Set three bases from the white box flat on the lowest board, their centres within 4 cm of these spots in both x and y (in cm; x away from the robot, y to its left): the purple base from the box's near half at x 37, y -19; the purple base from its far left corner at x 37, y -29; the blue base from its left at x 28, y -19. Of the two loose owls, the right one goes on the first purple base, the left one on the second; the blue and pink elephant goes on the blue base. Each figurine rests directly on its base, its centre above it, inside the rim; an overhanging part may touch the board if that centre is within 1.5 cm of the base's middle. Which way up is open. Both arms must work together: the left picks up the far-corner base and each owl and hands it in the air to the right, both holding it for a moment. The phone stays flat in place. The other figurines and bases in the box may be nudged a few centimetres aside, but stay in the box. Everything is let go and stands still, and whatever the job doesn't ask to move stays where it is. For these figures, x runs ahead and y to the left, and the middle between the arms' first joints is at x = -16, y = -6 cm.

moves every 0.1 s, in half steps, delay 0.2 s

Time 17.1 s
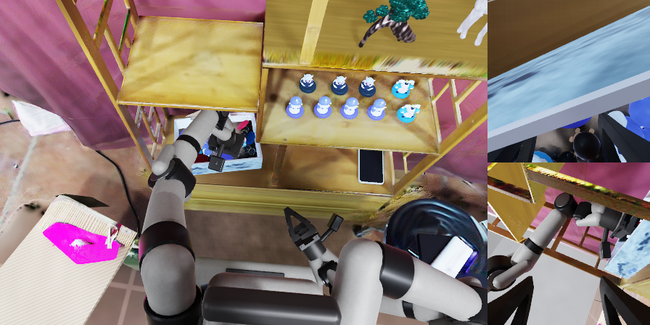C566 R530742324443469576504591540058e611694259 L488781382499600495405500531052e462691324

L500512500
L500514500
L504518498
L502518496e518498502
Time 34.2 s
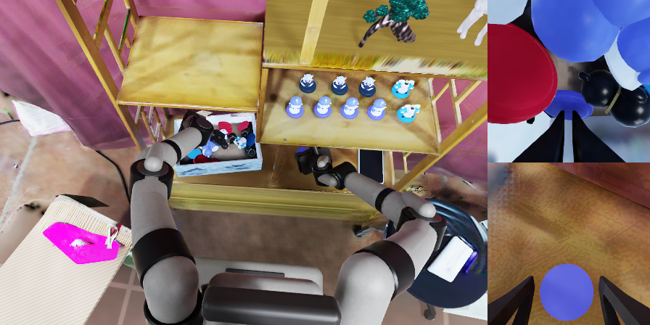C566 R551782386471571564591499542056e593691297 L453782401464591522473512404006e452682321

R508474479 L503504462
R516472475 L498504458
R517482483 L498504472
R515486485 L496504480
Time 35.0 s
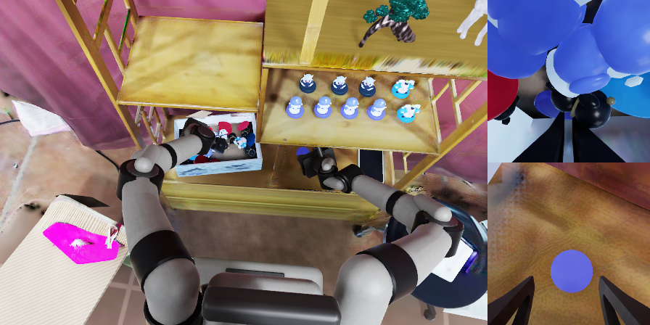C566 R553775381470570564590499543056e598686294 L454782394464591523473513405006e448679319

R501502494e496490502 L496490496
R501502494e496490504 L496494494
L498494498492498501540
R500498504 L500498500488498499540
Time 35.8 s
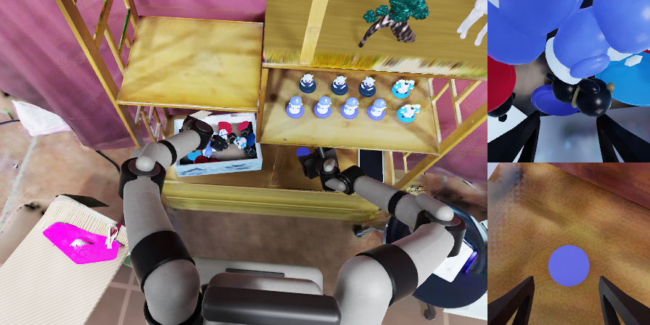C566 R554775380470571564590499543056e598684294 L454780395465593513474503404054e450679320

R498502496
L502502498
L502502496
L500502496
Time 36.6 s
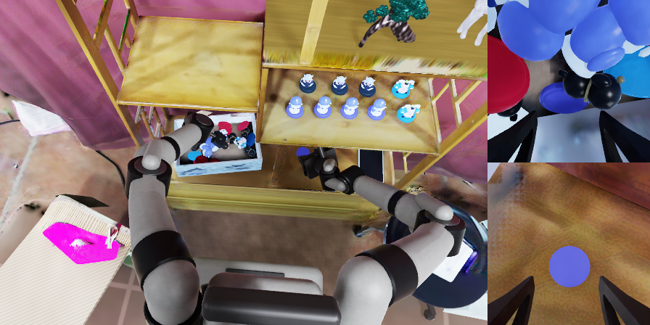C566 R553776380470571564590499543056e598684294 L454780395465593510474501404054e452679321

hold
L500502502500508500500
L502504506500516500500
L501510506500516500500
L496516504500512500500
L494518502
L500516502
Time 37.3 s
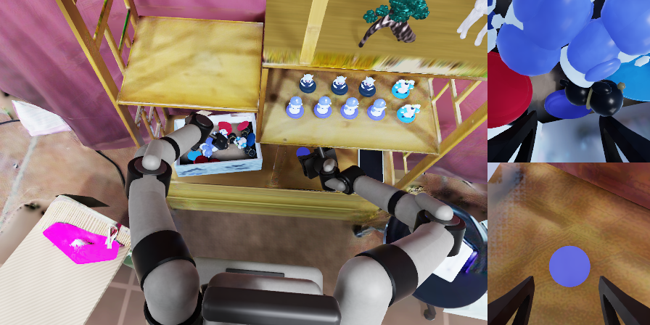C566 R553776380470571564590499543056e598684294 L454782396466593513465500406054e452680321

L504514498
L504512496
L502510496
L501510494
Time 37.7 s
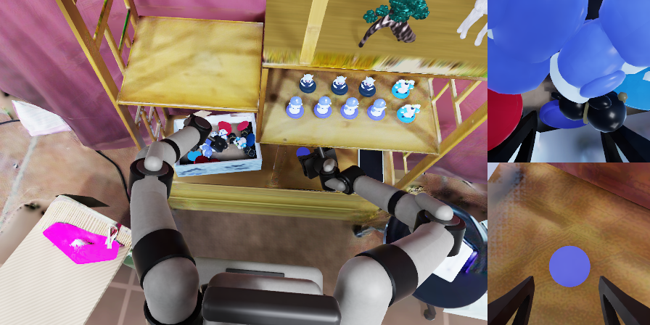C566 R553776380470571564590499543056e598684294 L454784396466593513464500407054e453681321

L501510494500500498495
L501510494500500498495
L502510496500500500492
L504508496502500498492
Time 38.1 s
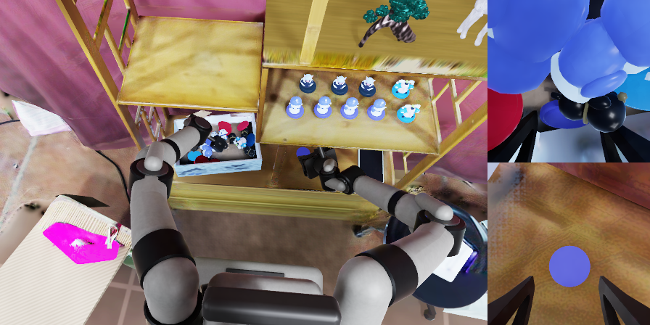C566 R553776380470571564590499543056e598684294 L454784396465593513464500407049e453681321

L504510496502500498492
L504510496500502498492
L504508496500502498492
L504508496500500498492
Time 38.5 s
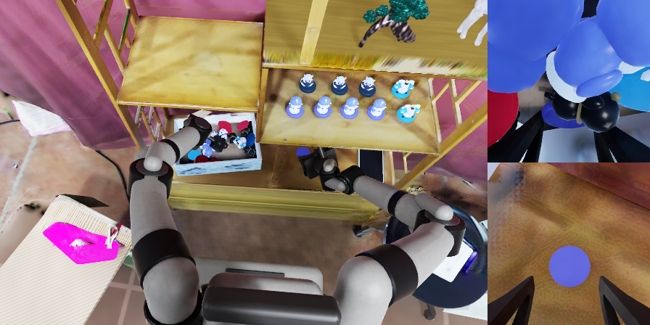C566 R553776380470571564590499543056e598684294 L454784396465593513465500406042e453681321

L502508496500500498495
L502508496500500500495
R502498496498500504500 L502508496500500500506
R501496490499500506500 L504508496
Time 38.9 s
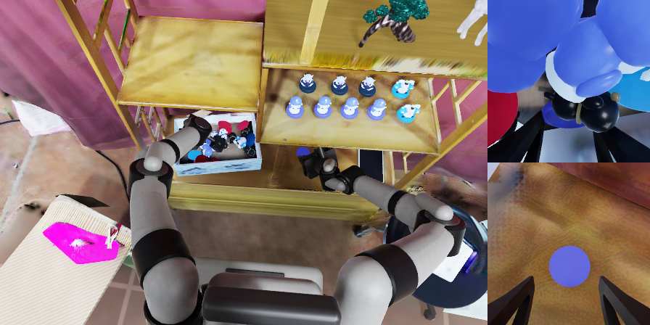C566 R553776380470571564590499543056e598684293 L454784396465593513465500406042e453681321

R504490478499500514500 L504508496
R505488465500500520500 L503510494
R511488459498502524500 L504500496
R512492455498502524500 L504492498
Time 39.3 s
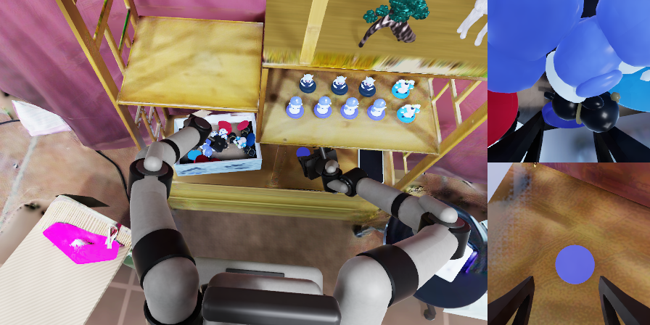C566 R553772377464567565590507543056e600682291 L454784396465593513465500406042e452681321

R510492453498502526500 L506468501500500496500
R510490453496500526500e519482468 L509446509
R510488457498500524500e518482470 L514432519499498488500
R509486461500502522500 L525424530500496480500
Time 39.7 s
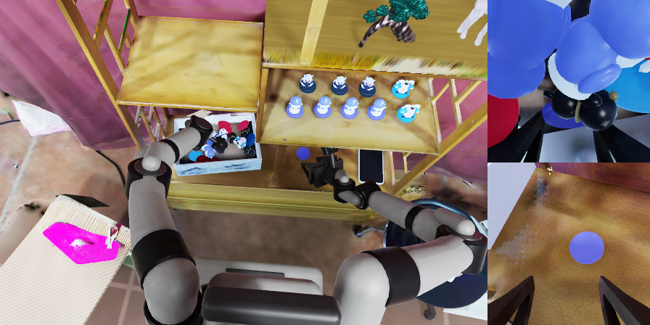C566 R554771368452560564587525542056e605680284 L456782395468594512464499407042e451679320

R504486478501502516500 L520444520501496484500
R506490471500500518500 L523456508501498484500
R505490459498500524500 L532456501498498478500
R510488453496500524500 L527462490500498478500
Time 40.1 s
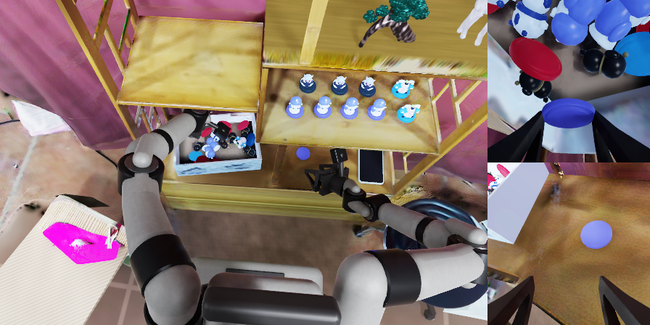C566 R555767363445552565583536542056e608677279 L461770399479597512466504406042e448673320

R510488453496500524500 L518468478502498482500
R506484455498502526500 L516470473502498482500
R508488453498502526500 L511472469503498484500
R508490453498500526500 L513470469502498482500
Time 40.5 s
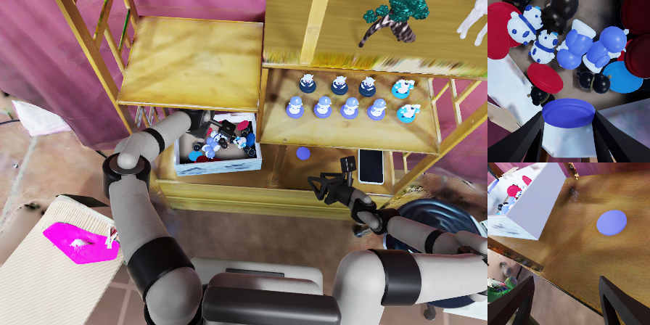C566 R556763353435541564574553541056e610675272 L468765393496599511467509406042e441668316

R508486455498502526500 L517468466502498480500e453482470
R499484460498502526500 L519466464502498478500e451482466
R491484461498500526500 L519466462504498478500
R479484468500500526500 L520470454502498476500
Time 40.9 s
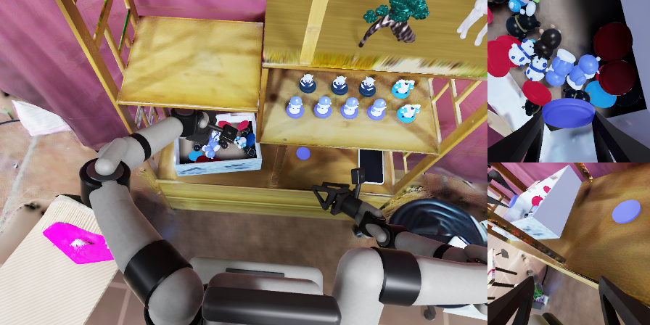C566 R557761346430530565565565539056e612675268 L473760387509599512468514406042e434664311

R471482470500500526500 L524468450502500474500
R466482473498500526500 L528460451504500472500
R468482473498500526500 L528460449504498472500
R482488481499500516500 L515474469501498484500
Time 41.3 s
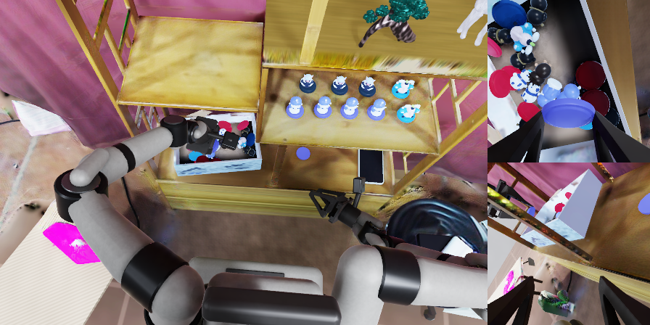C566 R551757341426517565552576539056e612675266 L479755376527595513472520406042e427661305

R482490481499500514500 L515474469501500484500
R478484482500502520500 L529466457502500474500
R478488482500500518500 L523472460502500478500
R478490482499500516500 L523478464502498478500
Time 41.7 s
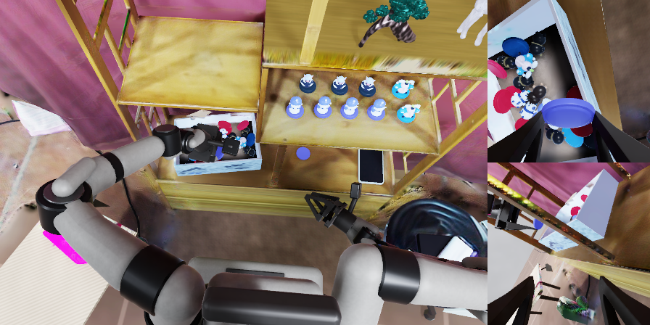C566 R547754338425507565542582539056e613677265 L485750367542590513475525406042e422659299

R476484482500500520500 L536476457502498472500
R476486482500500518500 L535480459500500476500
R478488482500500518500 L533490459498500476500
R472482480500500522500 L545488458499500470500
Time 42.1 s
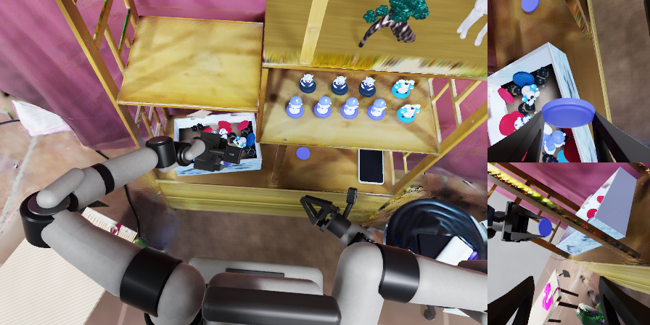C566 R543752334425499566532587538056e613679264 L492746360556581514479530407042e418658294

R476486482500500518500 L539492461500502476500
R474488482500500518500 L537494461498500476500
R472482482502500522500 L545488460499500470500
R473484484502498520500 L539492463498500476500
